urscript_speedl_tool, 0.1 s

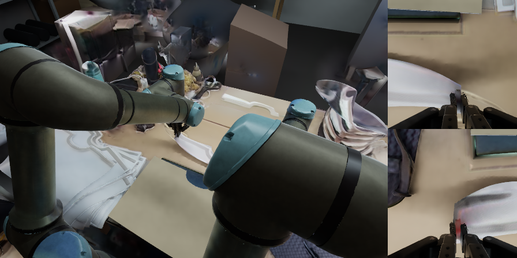R 315 756 514, 0 100 0, -87 0 49, 9. L -73 758 715, -1 100 0, -90 -1 45, 9. Camera 816, 0 72 70, 100 0 0

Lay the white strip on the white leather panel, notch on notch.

speedl(in_tool([0.149, 0.059, -0.012, 0.00, 0.01, 0.13]), a=5) # right
rq_move(255) # right
speedl(in_tool([0.127, 0.077, -0.015, 0.00, 0.01, 0.09]), a=5) # left
rq_move(255) # left
